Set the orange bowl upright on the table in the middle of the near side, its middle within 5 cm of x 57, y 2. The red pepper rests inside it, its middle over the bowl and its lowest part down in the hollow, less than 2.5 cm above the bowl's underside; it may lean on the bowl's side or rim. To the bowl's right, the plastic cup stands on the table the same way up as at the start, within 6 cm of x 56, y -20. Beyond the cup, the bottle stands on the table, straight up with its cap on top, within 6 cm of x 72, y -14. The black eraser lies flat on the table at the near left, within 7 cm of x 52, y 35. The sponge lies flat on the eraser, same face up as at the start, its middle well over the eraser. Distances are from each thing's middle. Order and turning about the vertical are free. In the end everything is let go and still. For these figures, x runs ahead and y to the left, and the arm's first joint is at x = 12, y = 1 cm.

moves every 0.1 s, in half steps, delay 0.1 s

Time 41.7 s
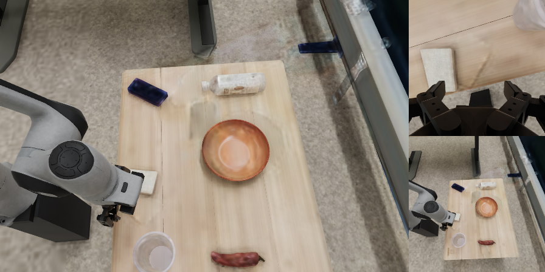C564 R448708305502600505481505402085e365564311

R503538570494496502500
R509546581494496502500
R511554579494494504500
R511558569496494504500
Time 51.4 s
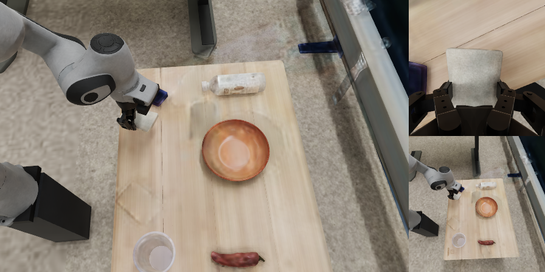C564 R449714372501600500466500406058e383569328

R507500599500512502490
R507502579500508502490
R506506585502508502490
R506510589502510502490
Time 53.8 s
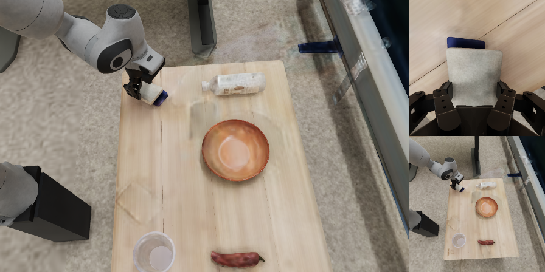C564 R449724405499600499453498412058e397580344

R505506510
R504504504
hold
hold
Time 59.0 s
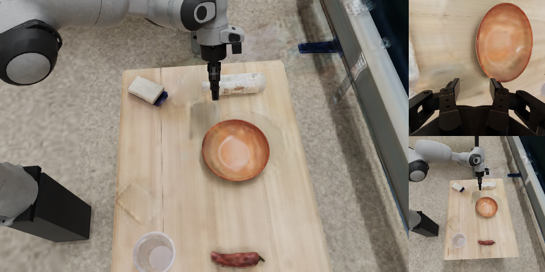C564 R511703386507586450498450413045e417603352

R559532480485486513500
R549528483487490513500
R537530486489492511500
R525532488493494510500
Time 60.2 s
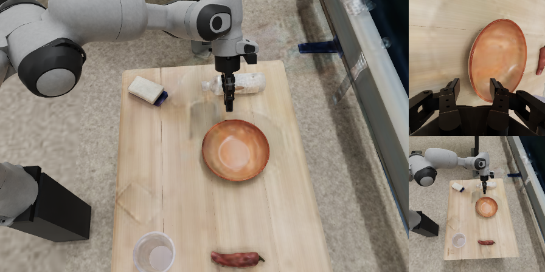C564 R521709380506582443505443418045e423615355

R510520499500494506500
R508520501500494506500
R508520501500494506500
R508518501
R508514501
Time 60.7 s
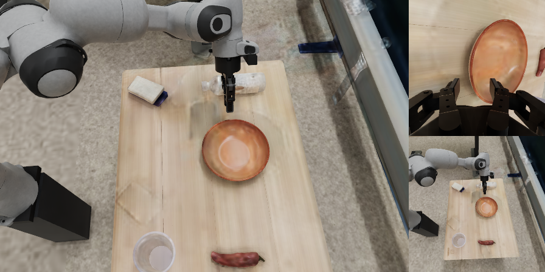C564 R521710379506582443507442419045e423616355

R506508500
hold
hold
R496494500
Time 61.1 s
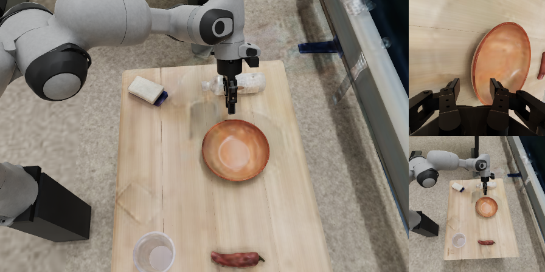C564 R522712379506582443509443419045e424618355

R494494500
R494496498
R492496497
R492498497
R494498500
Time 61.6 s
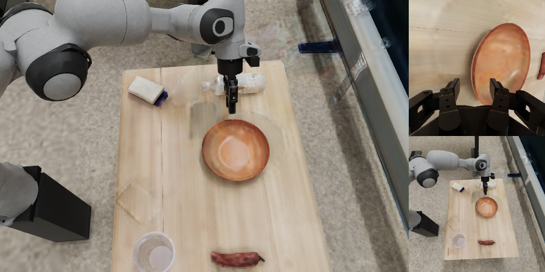C564 R522712379506582443509443419045e424618355

R494498500
R494498500
R496498502
R498510494
R501524486
R502538476
R504550470
R510556469
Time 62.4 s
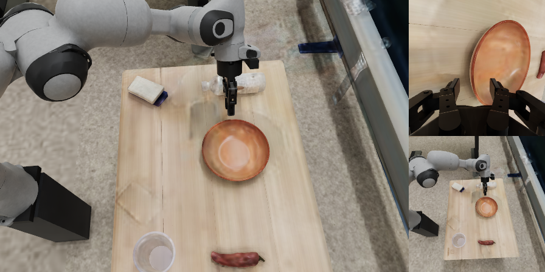C564 R522713378504581442509442419045e424618355

R512558471
R514552475
R513546479502500494500
R513540483502500494500
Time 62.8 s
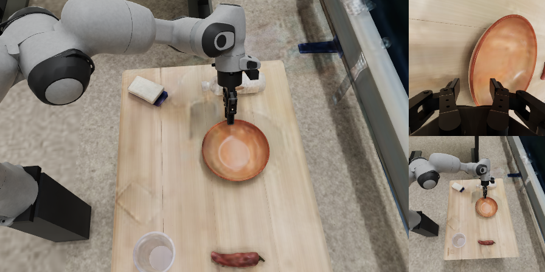C564 R522719373503581442509442419045e425620353

R511534485502500494500
R511530489502500494500
R511526491502500494500
R510522495503500492500
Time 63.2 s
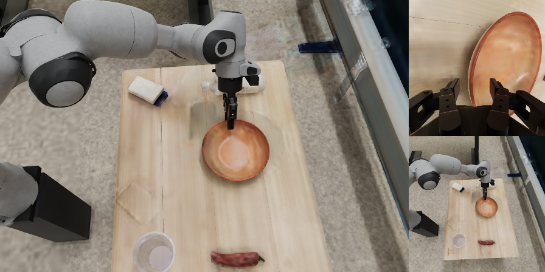C564 R522723371503582442510442419045e426620353

R510518497503500492500
R510516499503500492460
R510514499502500494460
R510512499500500494460
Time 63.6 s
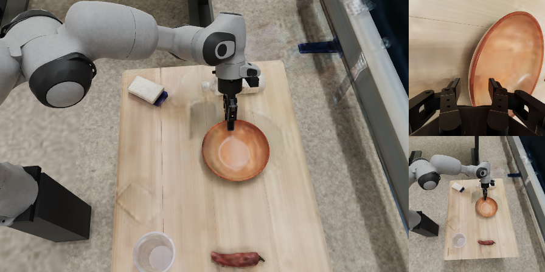C564 R522724371503582443510443419037e426620352

R508512497500500494468
R506508496500500496478
R504506496498500496487
R502500496498500498491
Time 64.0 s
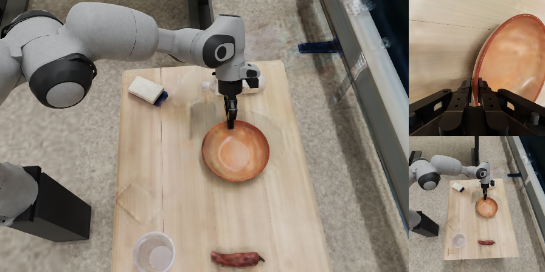C564 R523725371505582444508443418009e426620352

R502500496498500500491
R502500496498500500491
hold
hold
hold
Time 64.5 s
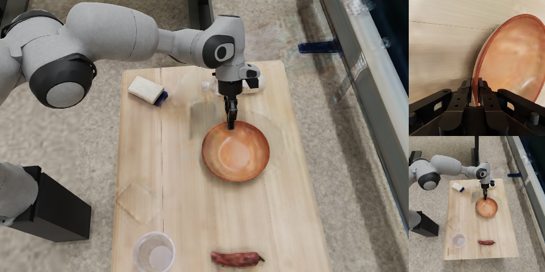C564 R523725371505582443508443418009e426620352

hold
R500488498
R500476500
R500454500
R500432502
R500416502
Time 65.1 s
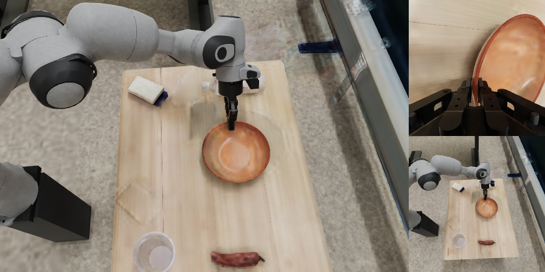C564 R523725370505582443508443418009e426620352

R498402504
R494414504
R490432501
R486452501500498506491
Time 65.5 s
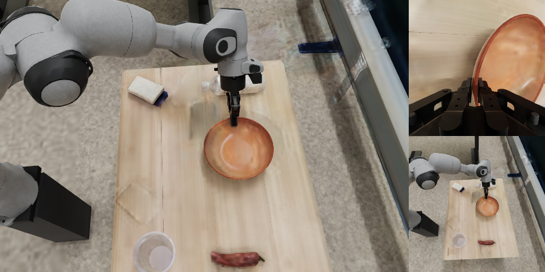C564 R525718370507582443505443418009e426618351

R484464501500498506491
R482468501499498508491
R482468501500498506491
R484468503500498506491
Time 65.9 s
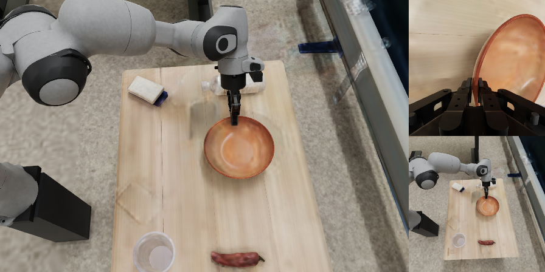C564 R525716370506582443506443418009e425616351

R486474505
R490484505
R492494503
R496504502
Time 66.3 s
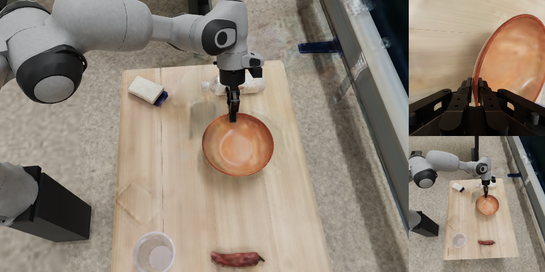C564 R524712370505582443507443418009e424614351

R500508500
R502508500
R506506500
R508504503
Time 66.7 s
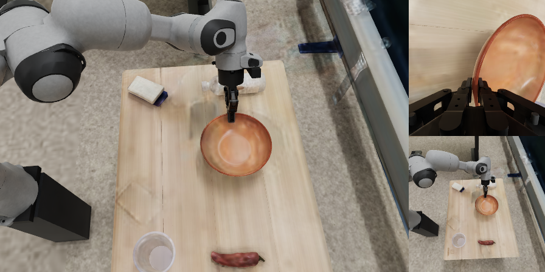C564 R522712370504582443508443418009e424613351

R508504503
R508504503
R508504503
R508504503
R489502491502506498491
R467502482502512498491
R442502466502522498491
R419498455502528498491
R407492448504530498491
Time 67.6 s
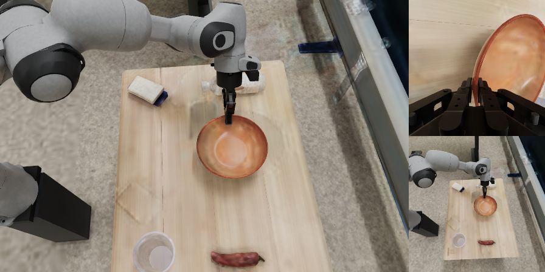C564 R519714369501582443504443418009e424612350

R399486445504530496491
R394484443504532496491
R388484440502532496491
R409486454502526498491
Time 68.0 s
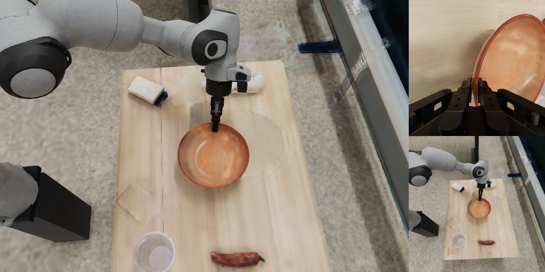C564 R508714362493582444492443418009e421604347

R409490456502526498491
R407496456502526496491
R399500451500530496491
R416498460500524496491
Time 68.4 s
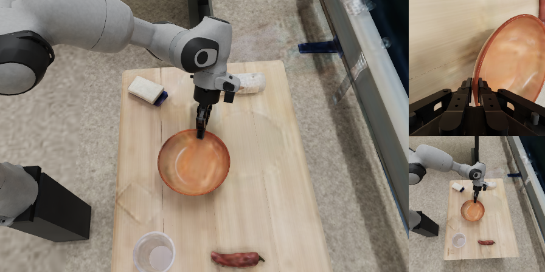C564 R497714356486582445482443420009e417597344

R418502461500524496491
R424506465500522496491
R424510467500522496491
R438508474500518498491
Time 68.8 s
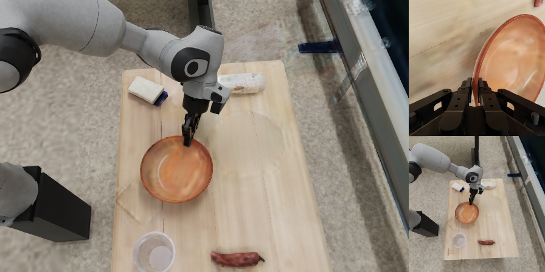C564 R488716351480582446474442423009e414593342

R449514481500514498491
R461516487502512496491
R468518492502510496491
R472518492502508496491
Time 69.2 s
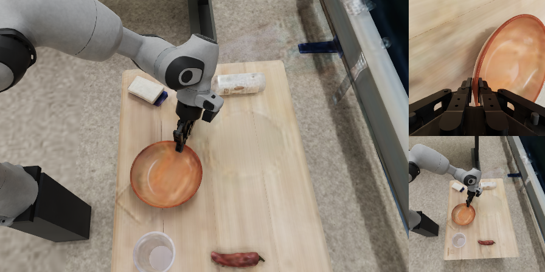C564 R483719348476581447469442425009e414592341

R476514492500506498491
R480516495500506498491
R484516497
R486520499
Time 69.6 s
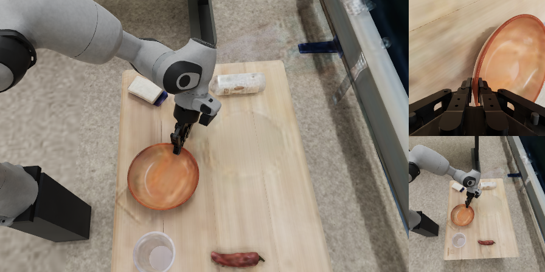C564 R481721347476581447468442425009e414592341

R488520499
R490518499
R490514499
R490508499
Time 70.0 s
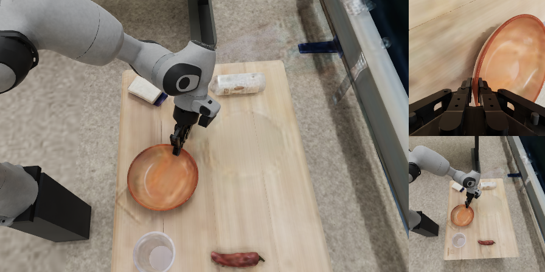C564 R480723347476581447468442425009e414592341

R492506499
R492504499
R492504499
R492504499
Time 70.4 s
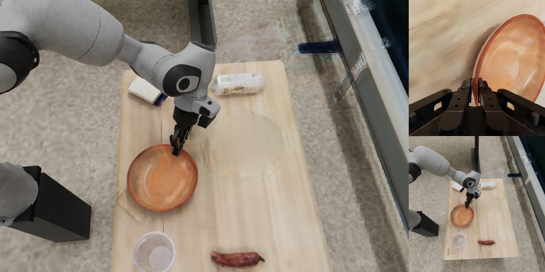C564 R480724347476582447467442426009e414592341

R494502502
R496498502
R498496504
R500496502
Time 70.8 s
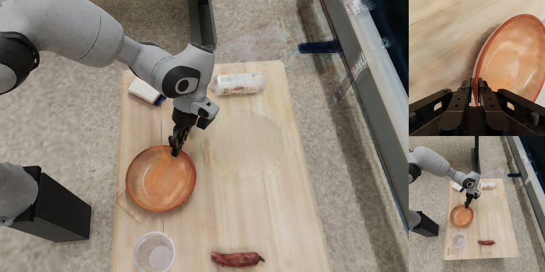C564 R479725347475582448466442426009e415592341

R500496502
R500496500
R500496500
R500496500
R500496500
R500496498
hold
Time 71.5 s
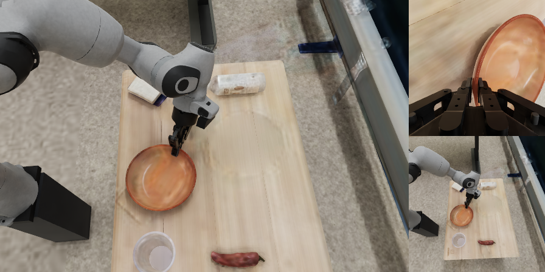C564 R479724347475582448466443426009e414592341

hold
hold
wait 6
R500498500500498500536
R500500500500498500536
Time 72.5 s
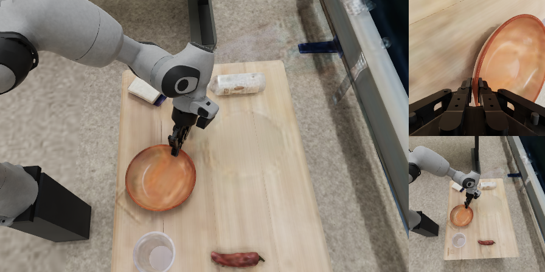C564 R479724347475582448466443426009e414592341

R500500500500498500536
R500504500500500500526
R498508500500500500517
R498512500500500502508
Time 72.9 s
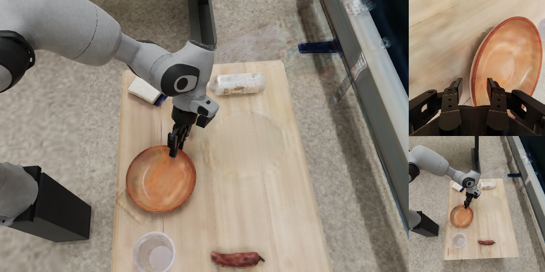C564 R479723347476582448466443426041e414591340

R500510502
R502510502
R504508502
R504508502
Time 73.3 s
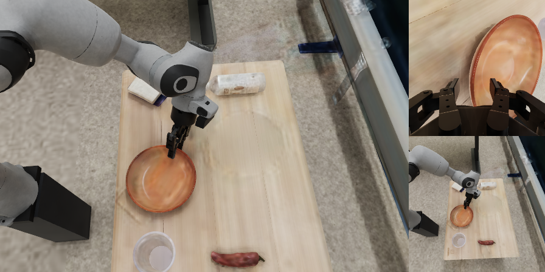C564 R479723346476582448466442426045e414591340

R504508502
R506506504
R506504504
R513484515
R518466527
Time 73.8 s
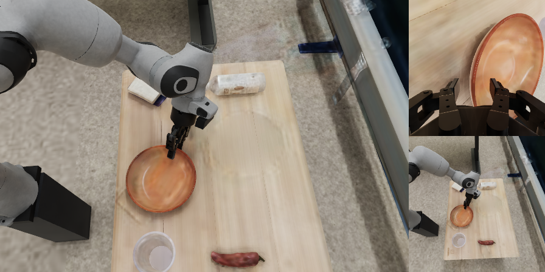C564 R479724347475582448466442426045e414591341

R532436524506498498500
R543410517508496501500
R547416483514492501500
R545430451518492501500
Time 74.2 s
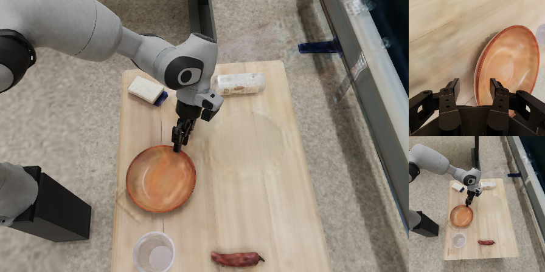C564 R484718350478583449467444424045e414591340

R539448424522492501500
R522468437518494503500
R518482435520492501520
R516490435520490499520
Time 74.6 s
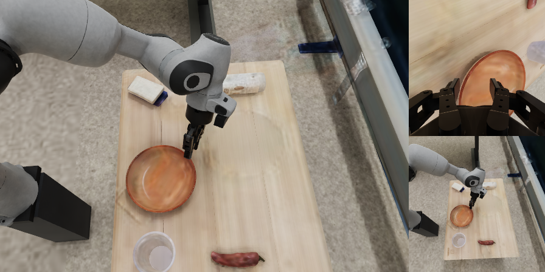C564 R493710340480586454470449419046e413588334

R519492429524488500517
R510490445520492499508
R510488437520492497500
R512488433520490497500
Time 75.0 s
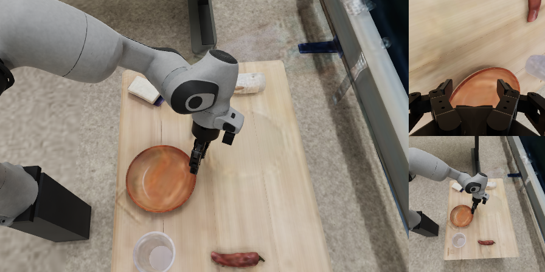C564 R497711330481590460473456414065e414587329

R517490425522488495500
R508490442518490497500
R510490439518490497500
R514490437520490495500
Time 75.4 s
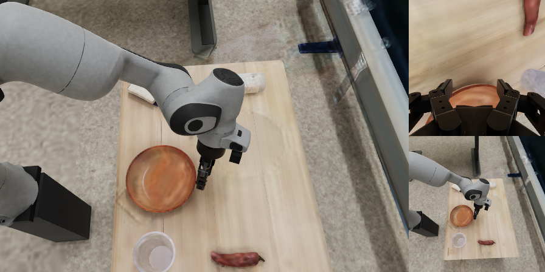C564 R502711320484592465477462410065e414586323

R519490429522488495500
R512490443518490495500
R514488437518490495500
R518490435518490495500
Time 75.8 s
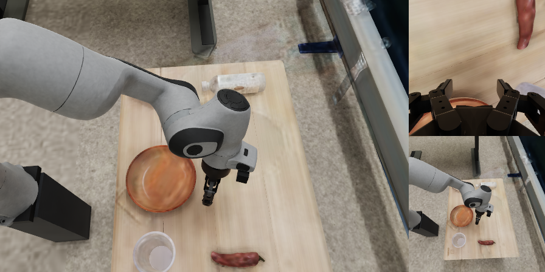C564 R506711309487595472481470407065e414586318

R525490429520488493500
R520490445516490495500
R524492441518490493500
R530494440518488493500
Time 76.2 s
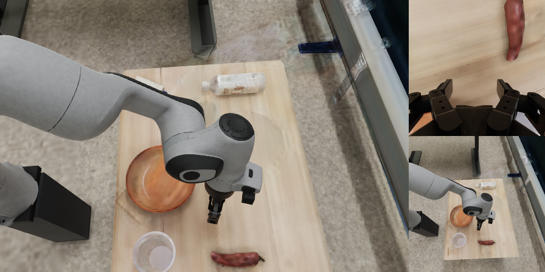C564 R509710299489597478485477404065e415586313

R539498432521486491500
R534500448516490493500
R536506442516490493500
R540512441518488493500
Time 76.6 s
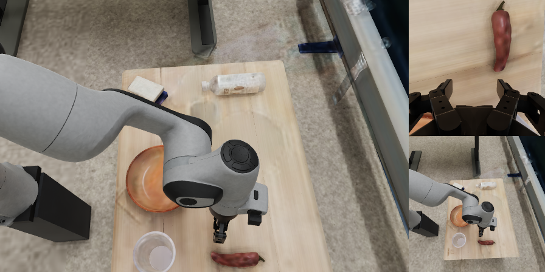C564 R512710288493599485489484402065e415587308

R547514433521486491500
R540512447516490493500
R540520447514490493500
R537526456514490493500
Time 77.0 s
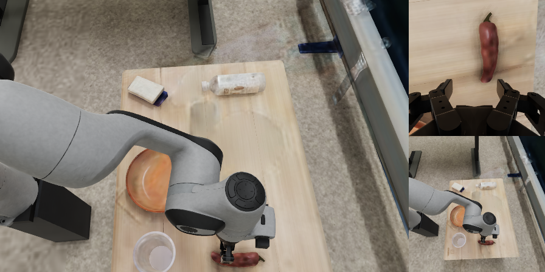C564 R516711278495600492494491401065e417590302

R537528462515490491500
R534526464515492491500
R530522470513492493500
R525520482508494495500
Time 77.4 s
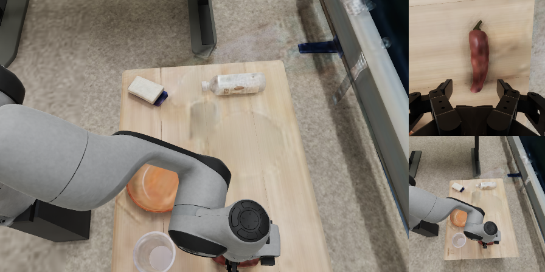C564 R519715272497600497498497400065e420594297

R522520493506496494500
R518520501504498494500
R516520505504498494500
R514520503504498496500
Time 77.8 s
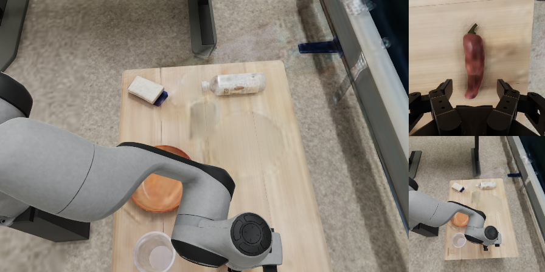C564 R521718270498600498499498400065e421597295

R512518499504498496500
R514514499504498496500
R512508499504498494500
R512504499504500494500
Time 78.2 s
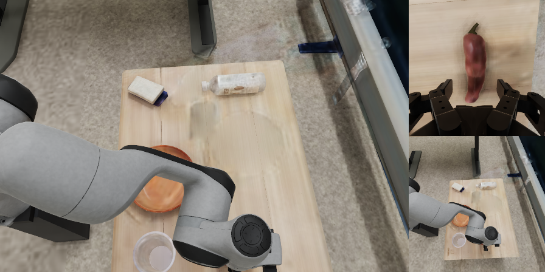C564 R521721270498600499499499400065e423598295

R512500499504500494500
R510498501
R510498501
R510498503
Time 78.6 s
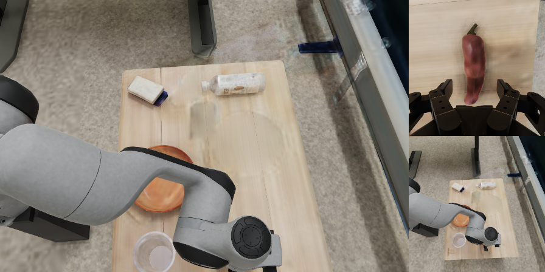C564 R521721270498600499499499400065e423599294

R508498501
R504500500
hold
hold
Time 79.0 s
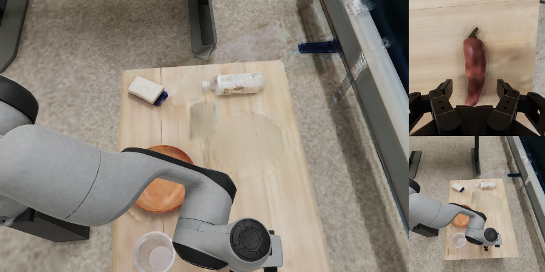C564 R522721270500600501499501400065e423599294

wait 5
R504510498498498502500
R508522499
R510532499498496502500
R510540499
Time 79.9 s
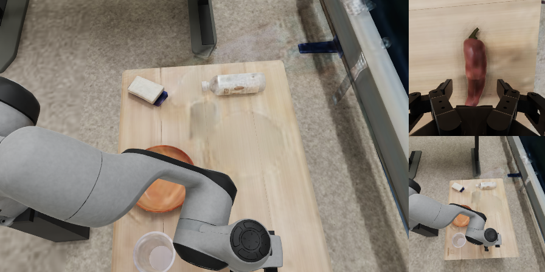C564 R523723270500600501500501400065e423600294

R510540497
R508536497
R506528496
R506522496
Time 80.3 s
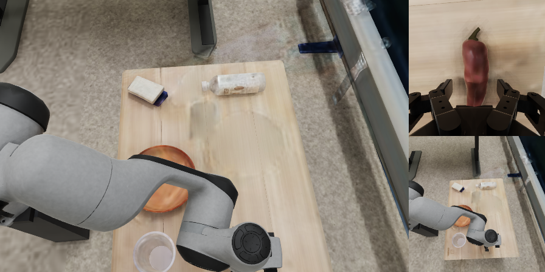C564 R523728270500600501500501400065e425603293

R504516496
R504512496
R504506496
R502502496
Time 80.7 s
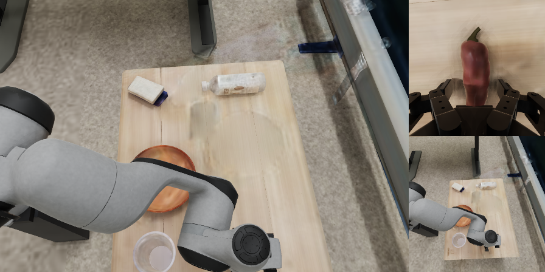C564 R523731270500600502500502400065e426605293

R502500496496496500460
R502500498496496500460
R500500498496496500460
R500500498496498502460
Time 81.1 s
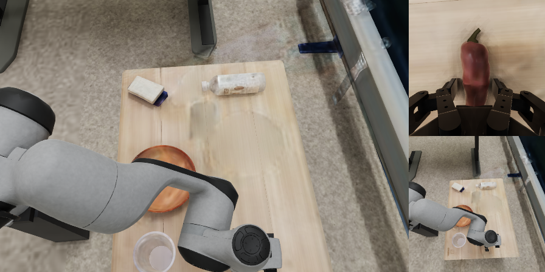C564 R524731270500600501501501400048e427605293

R500500498498498502460
R498502502498500502467
R498502504500500502469
R498502502500500502469
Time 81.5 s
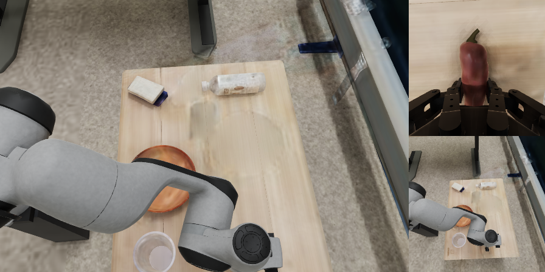C564 R524731269500600500502500400031e427605293

R498502502500502500469
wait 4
R498490502
R498480502
R498456502
R498434502
R496420500
R494410498
R490426497
